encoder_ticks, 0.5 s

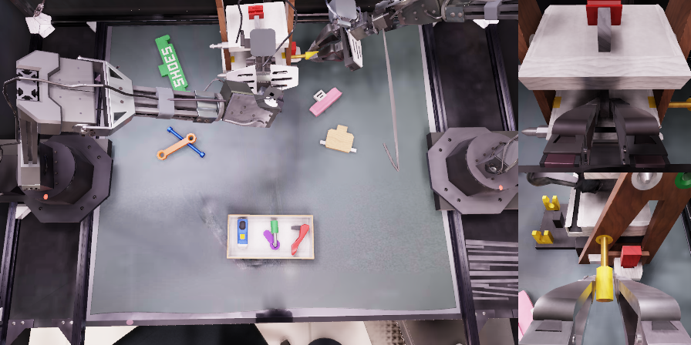R joints -56 17 30 79 44 -122, 281 -108 72, -6 79 -61, 100 7 -1, 16. L joints 9 34 1 63 66 -118, 258 22 93, 82 6 -56, 6 -100 -1, 10. Camera -160 30 802, 21 0 -98, -2 -100 0
1410,2240,2394,2951,2545,662,16,2154,2430,2058,2764,2804,701,10

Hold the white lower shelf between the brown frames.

1435,2252,2371,2956,2529,680,0,2154,2430,2058,2764,2804,701,0
